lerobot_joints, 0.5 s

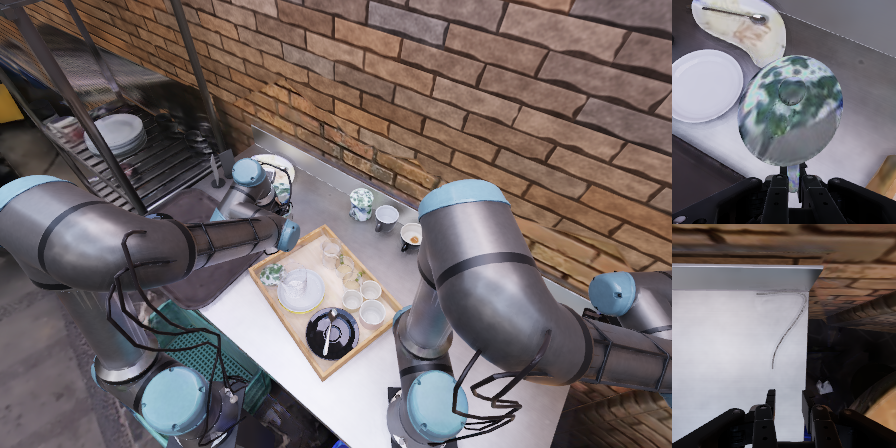R joints 3 -93 120 -117 -90 -231, 156 -678 152, 0 0 -100, -59 -81 0, 30. L joints 64 -76 120 -152 -84 164, 580 158 100, 34 -4 -94, -15 -99 -1, 11. Camera -129 -56 958, 62 1 -79, 2 -100 1
{"right_j1.pos": 3.2, "right_j2.pos": -93.0, "right_j3.pos": 120.3, "right_j4.pos": -117.3, "right_j5.pos": -90.0, "right_j6.pos": -230.6, "right_grip.pos": 34, "left_j1.pos": 64.2, "left_j2.pos": -76.2, "left_j3.pos": 119.9, "left_j4.pos": -152.5, "left_j5.pos": -83.5, "left_j6.pos": 163.5, "left_grip.pos": 12}

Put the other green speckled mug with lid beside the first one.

{"right_j1.pos": 3.2, "right_j2.pos": -93.0, "right_j3.pos": 120.3, "right_j4.pos": -117.3, "right_j5.pos": -90.0, "right_j6.pos": -230.6, "right_grip.pos": 34, "left_j1.pos": 64.2, "left_j2.pos": -78.2, "left_j3.pos": 118.8, "left_j4.pos": -149.6, "left_j5.pos": -83.5, "left_j6.pos": 163.5, "left_grip.pos": 0}
